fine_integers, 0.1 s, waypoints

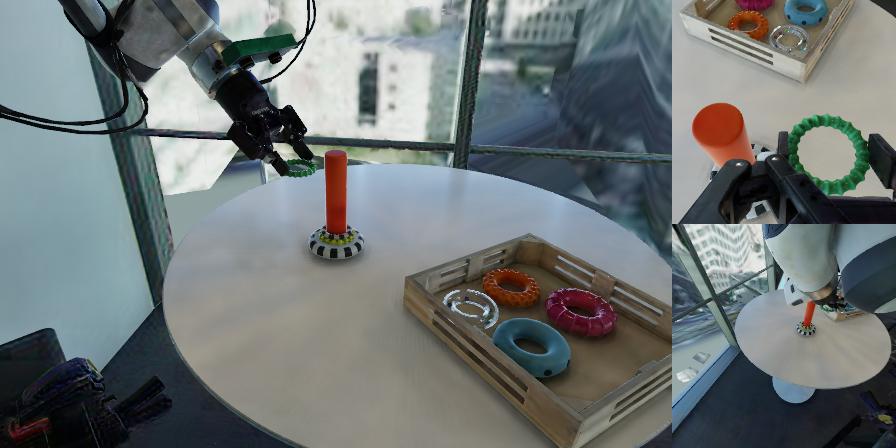R 584 141 197, 23 -71 -66, -95 -31 0, 61. Camera 203 -438 458, 55 69 -48, 78 -63 0
58417,14148,19673,20146,-14698,9121,6114

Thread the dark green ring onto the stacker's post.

63308,15505,25280,20639,-13802,9631,2188
